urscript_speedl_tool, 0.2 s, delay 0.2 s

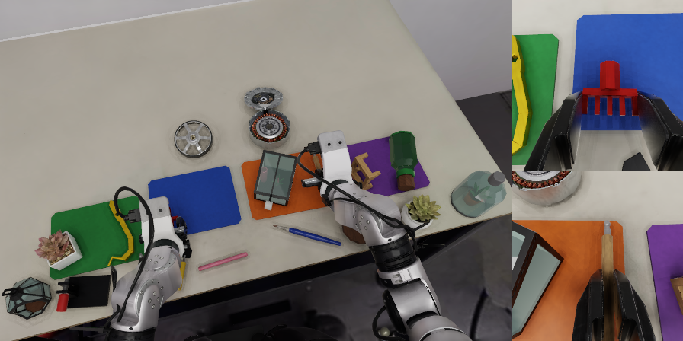R 135 677 369, -14 65 74, 98 -1 19, 9. L -173 679 257, -17 67 73, 98 1 22, 42. Camera 712, 0 88 48, 100 0 0

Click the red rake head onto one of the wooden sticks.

speedl(in_tool([-0.002, 0.000, -0.011, 0.04, 0.00, -0.05]), a=5) # right
rq_move(255) # right
speedl(in_tool([-0.002, 0.006, -0.002, -0.04, -0.01, 0.04]), a=5) # left
rq_move(255) # left
